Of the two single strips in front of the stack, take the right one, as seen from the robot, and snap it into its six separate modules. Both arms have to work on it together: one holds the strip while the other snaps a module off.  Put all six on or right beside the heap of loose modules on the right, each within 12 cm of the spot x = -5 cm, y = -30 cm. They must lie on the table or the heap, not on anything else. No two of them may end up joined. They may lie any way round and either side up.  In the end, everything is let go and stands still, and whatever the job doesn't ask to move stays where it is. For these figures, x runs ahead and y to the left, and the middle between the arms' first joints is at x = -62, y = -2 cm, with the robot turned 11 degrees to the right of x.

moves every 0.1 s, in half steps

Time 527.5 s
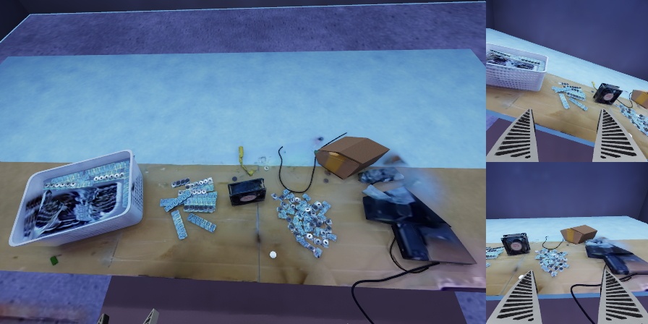C558 R562647236505540592600501494119e533600077 L431647242505540592595471507119e438600080

R487504513500492500460
R475506525498484500460
R460510540498476498460
R448510552498474498466
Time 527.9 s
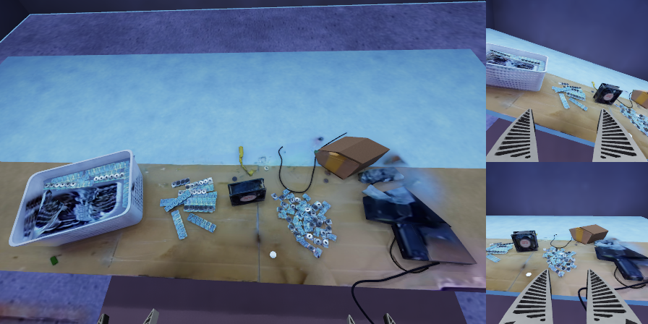C558 R557649241495541591600500506057e539608081 L431647242505540592595471507119e438600080

R458508544500480498475
R458506542500480498495
R450510544498478498500
R446510550498478498500
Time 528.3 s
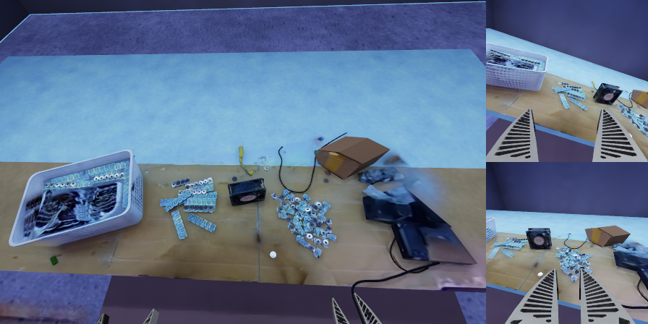C558 R547651249482543589598499520040e548621091 L431647242505540592595471507119e438600080

R442510551498478498500
R440512551496478498500
R442512549496478496500
R442510549496478496500e556544588
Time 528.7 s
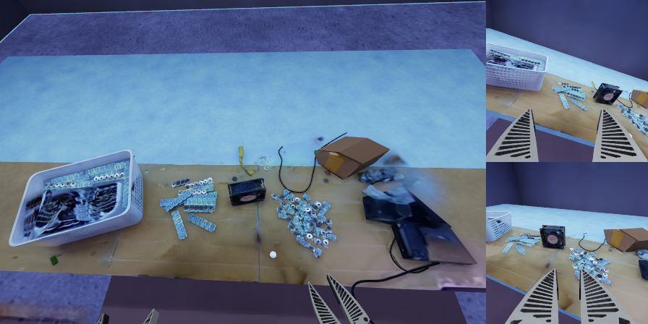C558 R536654258470546584594499534040e557632107 L431647242505540592595471507119e438600080

R440512547496476496500
R446512546498478494500
R444512547496480494500
R442514545494478494500
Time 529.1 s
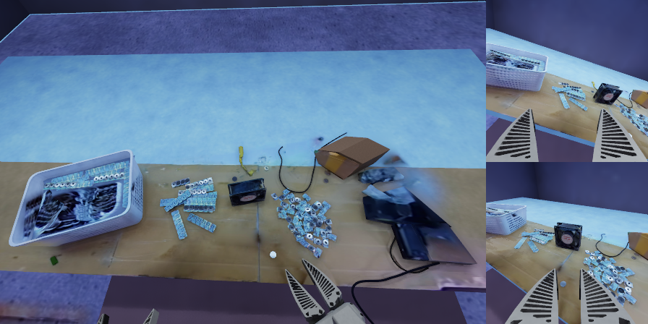C558 R523658266459550576587498548040e565638124 L431647242505540592595471507119e438600080

R446512544496480494500
R446512544496480492500
R444514545494480492500
R448512546494480492500
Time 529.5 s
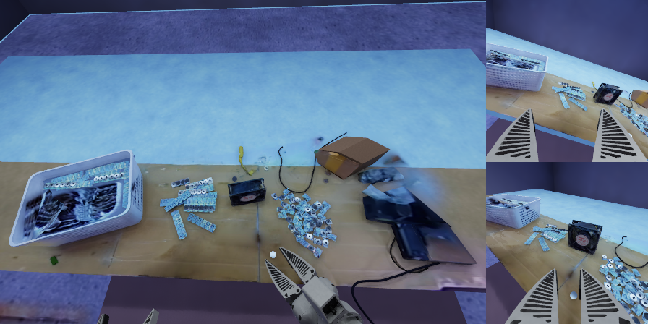C558 R513662273452555568580497559040e570640141 L431647242505540592595471507119e438600080

R448512544494482492500
R446512544492482490500
R448512544492482490500
R450510546494484490500
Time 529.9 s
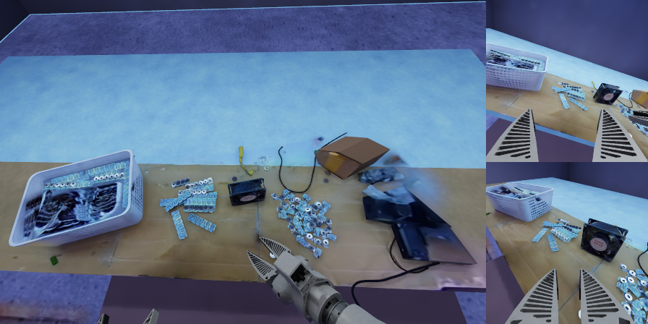C558 R499667280446563556570497571040e571638163 L431647242505540592595471507119e438600080

R448514544494484490500
R448514544491484488500
R450514546491486488500
R450512548491488486500
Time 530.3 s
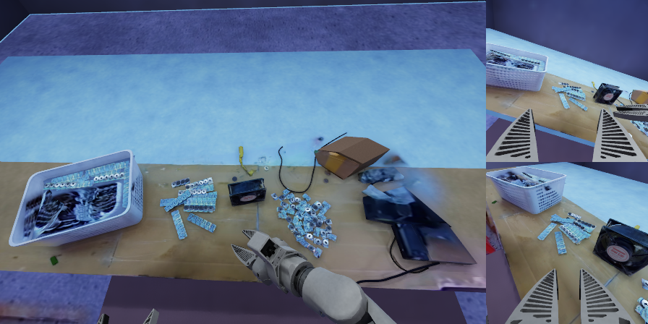C558 R489672286445570546562497578040e569634179 L431647242505540592595471507119e438600080

R448514546491488486500e474454597
R448514546491488486500e468450594
R450514548491490486500
R444512545493490488500
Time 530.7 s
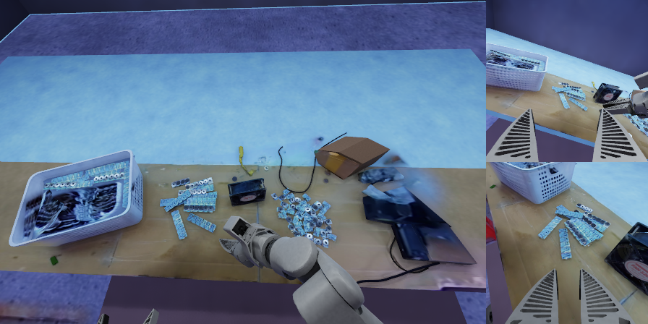C558 R477679292450579534554499584040e560625198 L431647242505540592595471507119e438600080

R448514540493488484500
R455516534491490484500
R463508534493492486500
R475500525498494492500
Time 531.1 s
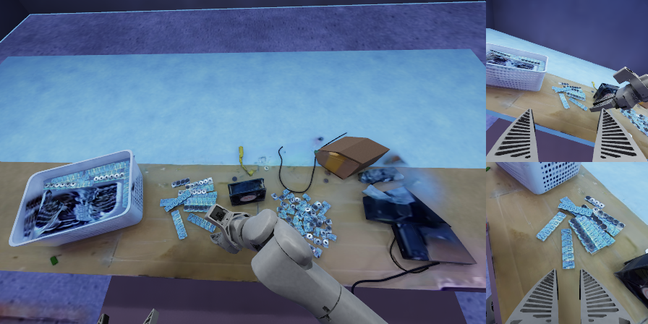C558 R470684296456586526549499587040e550616208 L431647242505540592595471507119e438600080

R481500519496494490500
R485508513493494486500
R481504517493496488500
R483500517496496490500
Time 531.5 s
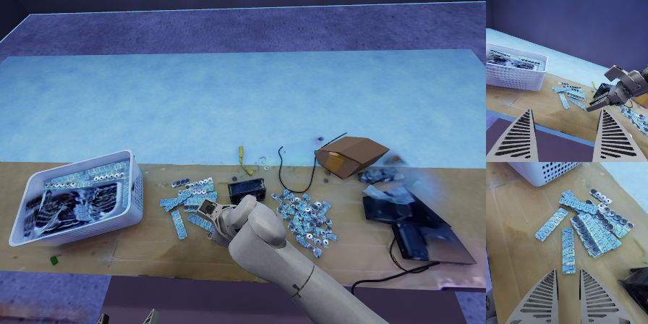C558 R467687298463591519546500589040e540607214 L431647242505540592595471507119e438600080

R488496511498498494500
R490496508500498494500
R494504506498496492500e468466511
R492504506496496492500e456458512
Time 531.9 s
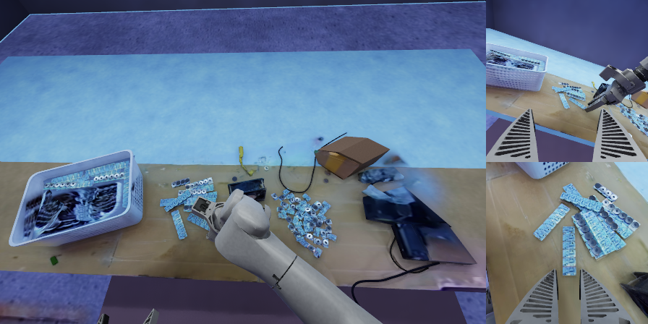C558 R466689298467593516544500590040e534602216 L431647242505540592595471507119e438600080

R491496512498498494500
R488496509
R488500505
R496500502
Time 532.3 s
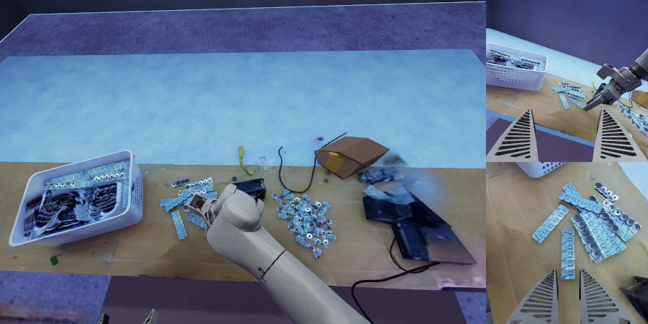C558 R465689300469594515544500590040e528598216 L431647242505540592595471507119e438600080

hold
hold
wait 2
R502504502
R502510502
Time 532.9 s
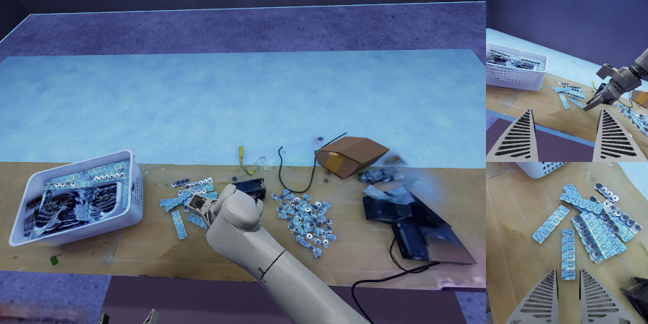C558 R465689300469594515543500590040e528598216 L431647242505540592595471507119e438600080

R500508500
R498508498
R498512498500502500500
R498510500
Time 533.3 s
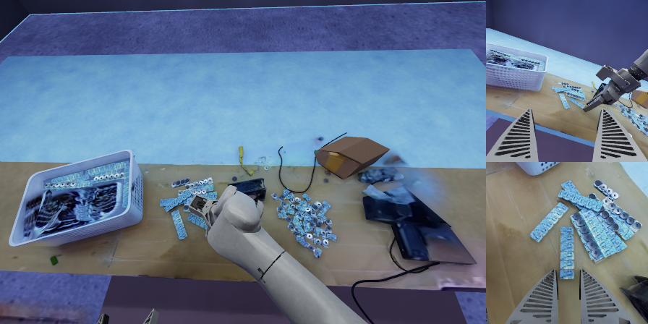C558 R465691300469594515544500590040e527598216 L431647242505540592595471507119e438600080

R498504498
hold
hold
hold
